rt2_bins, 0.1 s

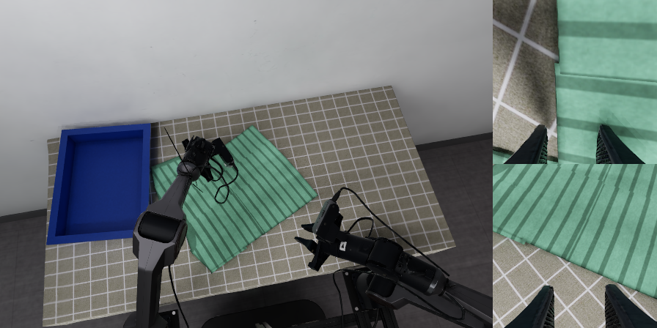R 153 -122 179, 47 53 -71, 76 -65 1, 28. L 461 124 21, 24 14 -96, -88 -39 -27, 27. Camera 23 50 1036, 37 -8 -93, -20 -98 0

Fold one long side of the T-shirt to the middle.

0 128 128 128 128 128 128 182 127 128 129 129 128 127 183
